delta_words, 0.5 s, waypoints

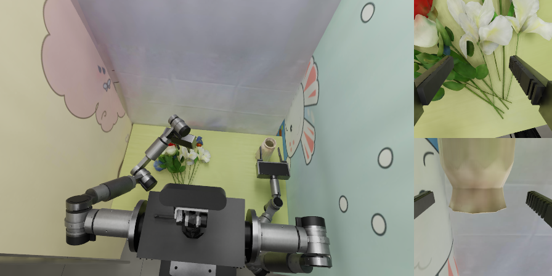R 359 1142 551, 5 17 98, -100 -1 6, 92. L -114 1175 560, 7 100 0, 93 -7 -35, 57. Camera 1335, 1 88 48, 100 -1 0

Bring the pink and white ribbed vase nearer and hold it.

R right 2 down 4 away 34 tipaway 0 close 51 L right 64 down 36 near 22 tipnear 1 ccw 2 close 22
